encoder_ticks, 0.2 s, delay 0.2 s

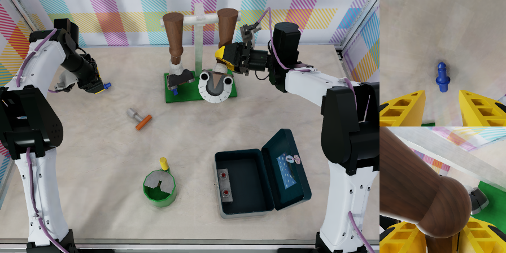R joints 9 129 92 20 -64 48, 529 -78 176, 28 95 -13, 39 -24 -89, 29. L joints 6 144 133 -65 10 -107, 545 327 51, 26 -15 -95, 91 38 19, 38. Camera 1 -3 701, 49 2 -87, 0 -100 -2
2153,3512,3093,2272,1319,2598,29,2114,3687,3566,1308,2161,827,38

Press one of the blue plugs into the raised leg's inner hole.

2153,3512,3093,2272,1319,2598,0,2102,3704,3571,1333,2182,812,37
